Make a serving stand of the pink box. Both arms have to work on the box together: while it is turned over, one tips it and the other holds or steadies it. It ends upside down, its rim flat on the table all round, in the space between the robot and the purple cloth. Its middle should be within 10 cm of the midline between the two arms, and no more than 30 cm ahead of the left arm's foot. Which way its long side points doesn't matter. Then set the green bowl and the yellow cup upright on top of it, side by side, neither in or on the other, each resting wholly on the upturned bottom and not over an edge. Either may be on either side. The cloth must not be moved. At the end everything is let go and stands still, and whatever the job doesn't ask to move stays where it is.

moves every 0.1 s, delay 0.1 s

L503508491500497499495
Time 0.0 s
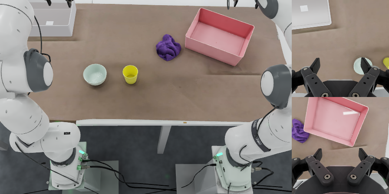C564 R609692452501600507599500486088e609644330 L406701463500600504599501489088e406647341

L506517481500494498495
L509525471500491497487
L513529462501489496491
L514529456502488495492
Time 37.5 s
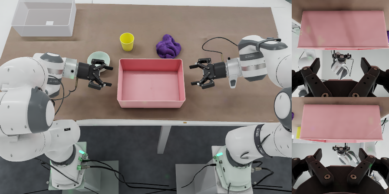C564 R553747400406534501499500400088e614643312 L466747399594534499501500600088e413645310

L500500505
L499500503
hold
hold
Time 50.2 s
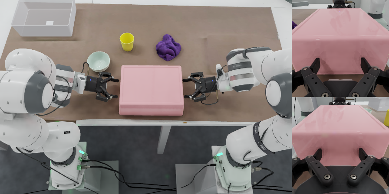C564 R548765392406534501501500600088e611643322 L469766393594534498498500400088e410644323

R512454506501498498500 L460458505503502510500
R499451511502497494500 L467460510505503517489
R491452515503496491500 L473466511506503522489
R490466511503497490500 L479478507505502519490
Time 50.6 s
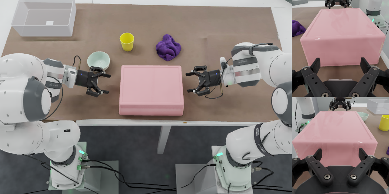C564 R549753397407536501500498600088e613643314 L460757397590544498495505400077e410644314

R483481514503496487491 L480488507505502521494
R477493517504495484491 L479494509505502522494
R480500515503495485492 L481496508503502519494
R476502519503495484495 L480495511504501520493
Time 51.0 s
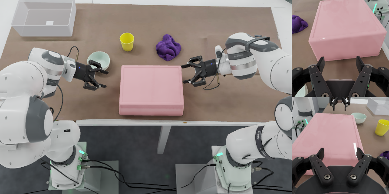C564 R542747403411546500497494600079e613643308 L456755400581559499491511401071e413646303

R474504524504495483495 L478495513504501522493
R479506522503495485495 L479495510503501519493
R476508526502495484495 L478493512504501521494
R474510529502495483495 L475493513505501522494
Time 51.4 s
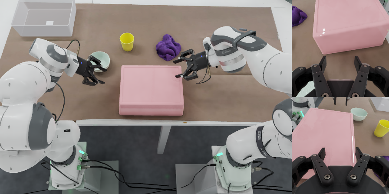C564 R534745408418558500493489599074e610643310 L453754404570572500487514402064e415647300

R479511527502496485495 L477494511504500520494
R474510530503495485495 L476493512505500521493
R472510532503495483495 L474493513505500522493
R478510529502496485495 L476493511504499519494
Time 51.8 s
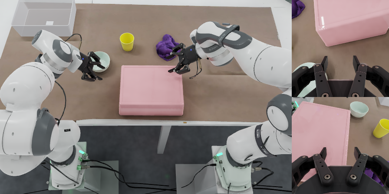C564 R526745415427569500487487598064e606643316 L449754408556583503481517403051e418648297

R474508531503496485495 L475492513505499521500
R472509534504496484495 L473492514506500523500
R478509530503497486495 L475493512505499520500
R474508533504496485495 L475492513505499521500
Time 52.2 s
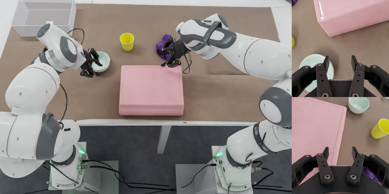C564 R518744422438578500482485597059e602643323 L445753412541591507475519405052e420648296

R472509535504496484495 L473493515506499522500
R477508532503497486500 L474493513505499520500
R474508533503497487500 L475497514505499520500
R476509533504497487500 L475501514505498519500
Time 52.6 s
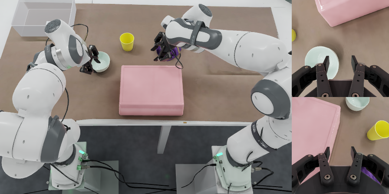C564 R510744429448586501476484596054e598645331 L442752416526596512470520407052e423649296

R478509533504497487500 L475503514505498519500
R484509526503498490500 L479502510504498515500
R487509524502498491500 L482504508502497511500
R491509522501498491500 L483505507501497508500
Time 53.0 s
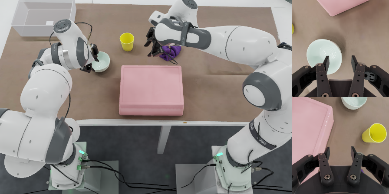C564 R503744435456590504473483595054e594647338 L439754419514598516466520408052e426650296

R493508520501498491500 L484507506501497507500
R494507518501498492500 L485509505500497506500
R495508516501498492500 L485510505500497505500
R497508515500499492500 L486509504500497505500
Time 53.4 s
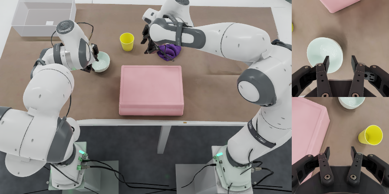C564 R500743438461592505470482594054e592649342 L439755420512598517465520408052e426650297

R498509514500499492500 L486509504500497505500
R499509515500499493500 L486508504500497505500
R501509515500499493500 L486507504500497505500
R504509513500500494500 L486506503500496505500
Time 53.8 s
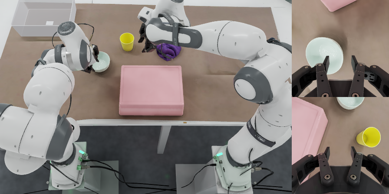C564 R497743440464593505469483593054e590651344 L439757421511598518465521409052e426649299

R506509511500500495500 L486504503499496505500
R508510510500500495500 L486503502499497505500
R509510509500500495500 L486502503500497504500
R509509508500500495500 L487501503500497504500
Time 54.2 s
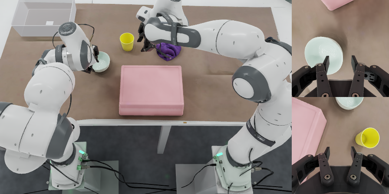C564 R497743441465594505468483593054e589651346 L438758421509598518465520408052e426649299

R506508507500500496500 L490501502500497503500
R503506505 L493501501
R501503503 L497501501
hold
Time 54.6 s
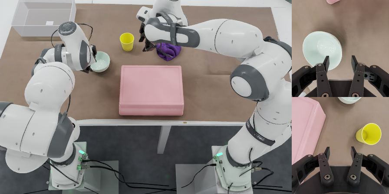C564 R499746443468595505468484593054e589652347 L435758422506598518467519407052e427649300

hold
R501498499
R501498498
R501499498
R501499498
R501499498
R502499499
R502499499
R502499499
R494501505501499497500 L501504500
R487503512502498493500 L501509501
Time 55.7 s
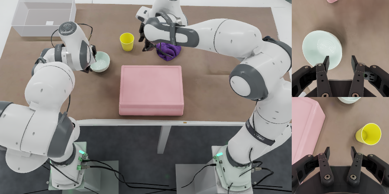C564 R499746443469595505467484593054e588653348 L435758422506598518467519407052e427649301

R475506522503497489500 L501512502
R464511531504497487500 L501515501
R461515534504497488500 L500513501
R458521538503496488500 L500514501
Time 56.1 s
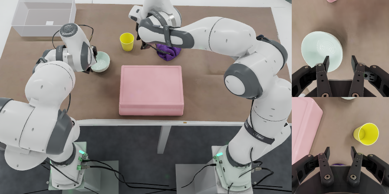C564 R493745447482598509463484591054e582658352 L436762422506598518467519408052e426648303

R459523540503496488500 L500515502
R465520535503497490500 L499513501
R472527529502498494500 L499515501
R479534522501499497500 L499516502
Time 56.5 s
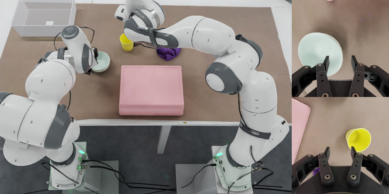C564 R485751455493599512458486590054e573668361 L436765423507598518467519408052e425647307

R487539517 L499516502
R491540513 L499517502
R492537511 L499516502
R491533511 L499516502
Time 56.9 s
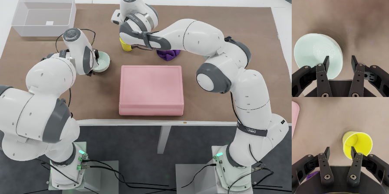C564 R483761458496599511458488590054e568675365 L436770424507598518467519408052e424646311

R491523509501499502460 L499512501499500500460
R492514508501499502460 L499507500499500500460
R493507507501499502460 L498503500500500500460
R493504506501499502465 L498501500500499501466
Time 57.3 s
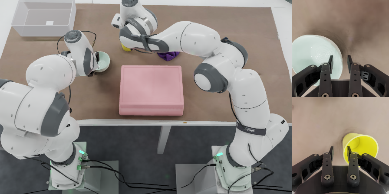C564 R483766459496599511458488590020e567677366 L437773424507598517467519408019e423646314

R493504506501499502481 L498500500500499501481
R494505505501499502490 L498500500500499501491
R495506504 L498500500500500500495
R496506503 L498500500500500500495
